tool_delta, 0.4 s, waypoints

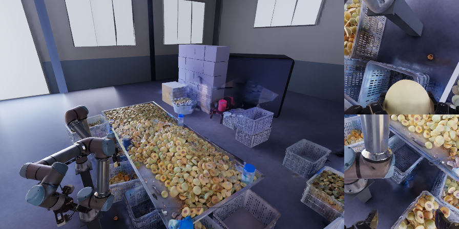R -512 899 661, 29 87 39, 93 -17 -32, 87. L -530 1146 1317, 25 85 -47, -61 51 60, 64. Camera 1685, 0 41 91, 100 0 0

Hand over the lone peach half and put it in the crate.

R500500500499499500501 L454673550463492462499
